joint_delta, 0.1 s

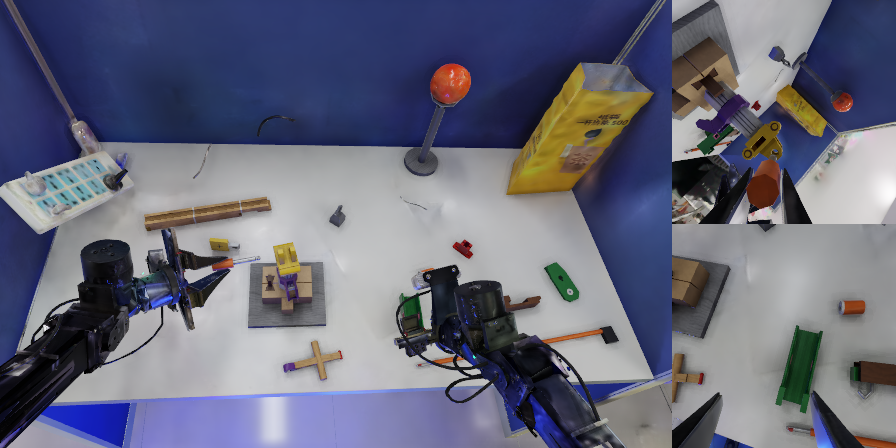R joints 17 56 39 -33 -5 3, 271 -209 130, 55 26 -79, 29 -95 -12, 59. L joints -10 81 40 14 43 -109, 359 122 163, 52 -78 -36, 69 14 71, 16. Camera -2 9 853, 54 -10 -84, -6 -99 8

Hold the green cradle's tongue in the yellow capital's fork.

R583585450551681660501 L500500500500500500486
